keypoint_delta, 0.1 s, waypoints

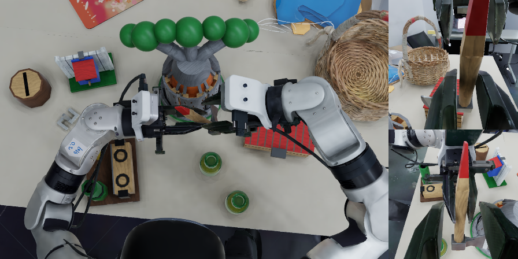R 21 655 185, -87 50 2, 3 1 100, 32. L 11 689 188, 100 -5 4, 4 -1 -100, 14. Camera 917, 0 97 24, 100 0 0

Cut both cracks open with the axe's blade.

R563540494480469529496467536 L464464507491560484498557456
